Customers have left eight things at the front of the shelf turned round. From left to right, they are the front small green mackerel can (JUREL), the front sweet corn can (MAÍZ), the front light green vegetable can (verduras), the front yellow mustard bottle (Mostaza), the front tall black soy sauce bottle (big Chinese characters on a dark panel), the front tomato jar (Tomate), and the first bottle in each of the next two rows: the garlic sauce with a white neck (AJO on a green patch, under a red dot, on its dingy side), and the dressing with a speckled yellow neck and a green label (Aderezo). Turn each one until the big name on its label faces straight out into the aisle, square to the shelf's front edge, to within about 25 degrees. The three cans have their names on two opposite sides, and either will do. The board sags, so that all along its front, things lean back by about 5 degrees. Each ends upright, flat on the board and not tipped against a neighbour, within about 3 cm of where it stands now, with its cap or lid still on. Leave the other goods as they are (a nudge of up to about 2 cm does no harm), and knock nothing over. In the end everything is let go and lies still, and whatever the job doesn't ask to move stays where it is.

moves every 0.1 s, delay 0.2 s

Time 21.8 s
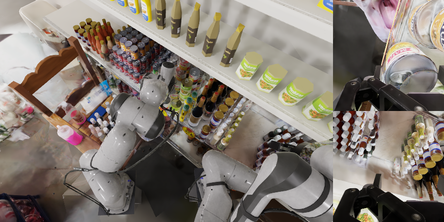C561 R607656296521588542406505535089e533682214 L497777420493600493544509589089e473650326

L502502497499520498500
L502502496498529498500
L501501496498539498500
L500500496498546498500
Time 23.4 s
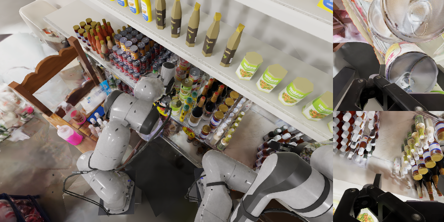C561 R607656296521588542406505535089e533682214 L499777420495600493594507533077e467649329

L498493498500496501490
L499490499501492501490
L500487500501480502490
L501485501502469502490
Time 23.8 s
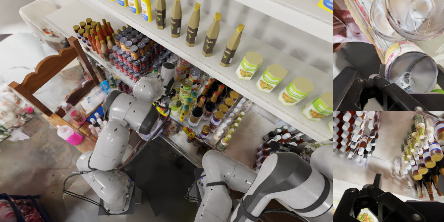C561 R607656296521588542406505535089e533682214 L499777419494600493594508535077e467648329

L501487501502457503490
L500490499502450504490
L502494498502452503490
L504497497501458503490
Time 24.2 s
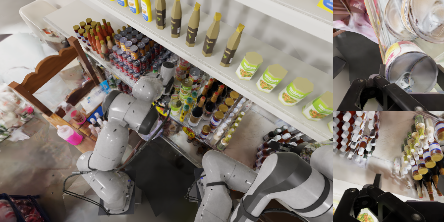C561 R607656296521588542406505535089e533682214 L498775420494600494576509565077e467647328

L505499497501469502490
L505500498500478501490
L504500500500487500490
L504499501500492500490
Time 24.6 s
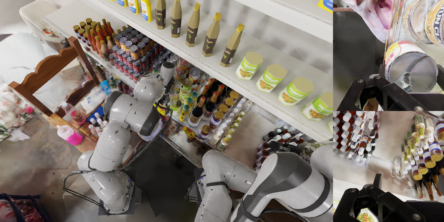C561 R607656296521588542406505535089e533682214 L498775419493600494550509586077e468647327

L504498502500494500490
L505498503500495500490
L505498503500496500490
L505498502
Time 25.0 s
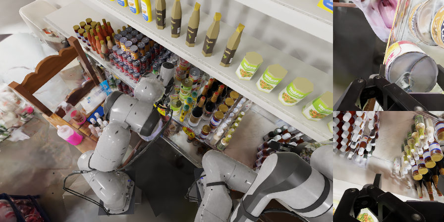C561 R607656296521588542406505535089e533682214 L498775419494600493545509589077e468647327

L504499502
L503500502
L501500503
L500500503
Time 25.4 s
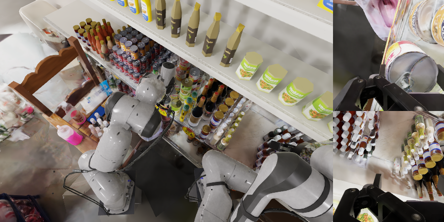C561 R607656296521588542406505535089e533682214 L499775418494600494543508590077e470648326

L499500503
hold
hold
hold
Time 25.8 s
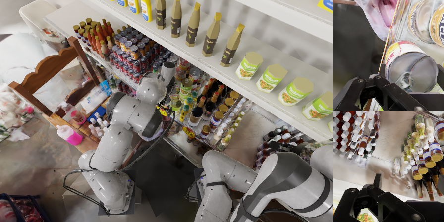C561 R607656296521588542406505535089e533682214 L499775419493600493543509590077e470648327

hold
L500501499
L500502499
L500504499
L500506499
L500506499
L500506500
L501504500500500499514
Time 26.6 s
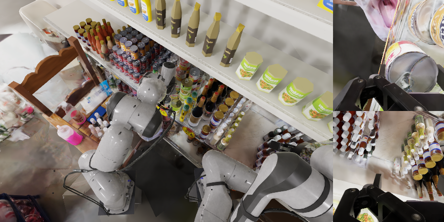C561 R607656296521588542406505535089e533682214 L499776419493599493543509590077e470649327

L501502501501500499512
L501501501501500499512
L501501501501500499507
L500500500
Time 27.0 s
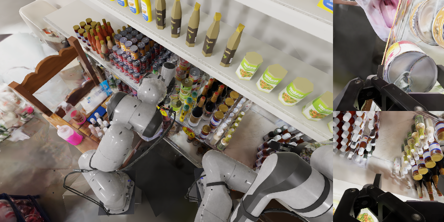C561 R607656296521588542406505535089e533682214 L499776419493600493543509590089e471649327

L500497499
L501490500
L502484499
L502475497501501499500
L501468495501502499500
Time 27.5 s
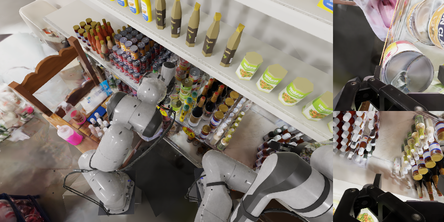C561 R607656296521588542406505535089e533682214 L499775420494600494543508590089e470648327

L503462486504507496500
L504459477507513494500
L513464463510523493500
L522470452512532493500
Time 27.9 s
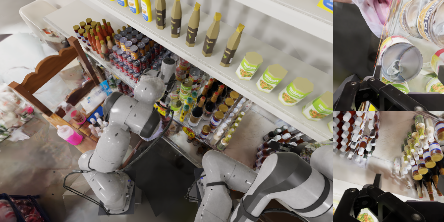C561 R607656296521588542406505535089e533682214 L502765421498600497546503589089e467643323

L531484450508536496500
L535496453505536499500
L528506467502529503500
L520512481500522505500
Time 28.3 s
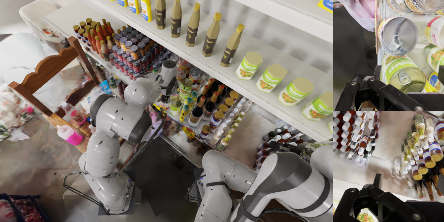C561 R607656296521588542406505535089e533682214 L511757410506600504570493571089e462636316

L509511490500515504500
L501509496500509504500
L498507499500506503500
L497505500500505503500
